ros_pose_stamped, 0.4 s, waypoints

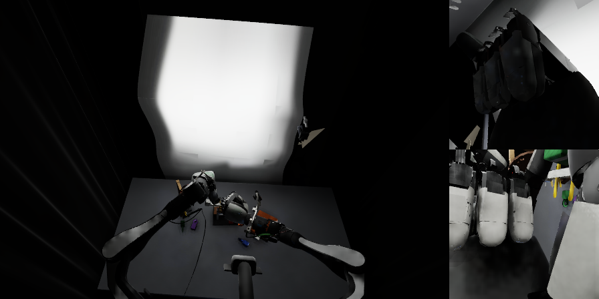R 530 1 229, 77 22 -60, 5 -96 -29, 17, tips 32 96 73, 33 52 79, 25 75 10, 40 75 -2, 55 74 -17. L 501 84 274, -2 -78 -62, 95 18 -26, 38, tips 34 -106 71, 35 -42 73, 16 -73 11, 30 -72 -4, 44 -72 -18. Camera -44 45 1166, 68 1 -73, 5 -100 3
right_pose: {position: {x: 0.5301, y: 0.0015, z: 0.2286}, orientation: {x: -0.895, y: 0.039, z: -0.421, w: 0.144}}
right_gripper: {position: 0.0168}
right_thumb: {thumb_x: 0.0316, thumb_y: 0.0960, thumb_z: 0.0735}
right_index: {index_x: 0.0329, index_y: 0.0522, index_z: 0.0785}
right_middle: {middle_x: 0.0249, middle_y: 0.0748, middle_z: 0.0099}
right_ring: {ring_x: 0.0401, ring_y: 0.0747, ring_z: -0.0017}
right_little: {little_x: 0.0551, little_y: 0.0742, little_z: -0.0174}
left_pose: {position: {x: 0.5011, y: 0.0835, z: 0.2738}, orientation: {x: 0.530, y: 0.729, z: -0.357, w: 0.246}}
left_gripper: {position: 0.0382}
left_thumb: {thumb_x: 0.0339, thumb_y: -0.1056, thumb_z: 0.0706}
left_index: {index_x: 0.0346, index_y: -0.0416, index_z: 0.0730}
left_middle: {middle_x: 0.0163, middle_y: -0.0728, middle_z: 0.0110}
left_ring: {ring_x: 0.0304, ring_y: -0.0724, ring_z: -0.0036}
left_little: {little_x: 0.0440, little_y: -0.0719, little_z: -0.0177}

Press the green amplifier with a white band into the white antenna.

right_pose: {position: {x: 0.5300, y: 0.0024, z: 0.2219}, orientation: {x: -0.895, y: 0.040, z: -0.420, w: 0.144}}
right_gripper: {position: 0.0080}
right_thumb: {thumb_x: 0.0316, thumb_y: 0.0961, thumb_z: 0.0735}
right_index: {index_x: 0.0329, index_y: 0.0514, index_z: 0.0788}
left_pose: {position: {x: 0.5013, y: 0.0836, z: 0.2738}, orientation: {x: 0.531, y: 0.729, z: -0.356, w: 0.246}}
left_gripper: {position: 0.0427}
left_thumb: {thumb_x: 0.0339, thumb_y: -0.1055, thumb_z: 0.0706}
left_index: {index_x: 0.0346, index_y: -0.0419, index_z: 0.0729}
